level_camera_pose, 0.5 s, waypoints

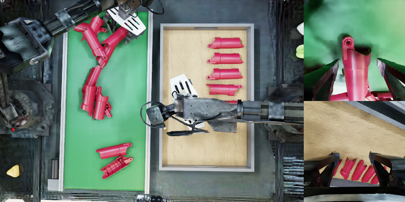R 90 754 30, 8 99 14, -36 -10 93, 58. L -131 835 250, -20 94 -29, 73 -6 -68, 57. Camera 885, -3 100 3, 100 3 0
R523689258508599514464490593058 L467709312480594471573494432057

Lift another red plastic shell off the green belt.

R504680259490597524444475579059 L466709312480593470574494433016
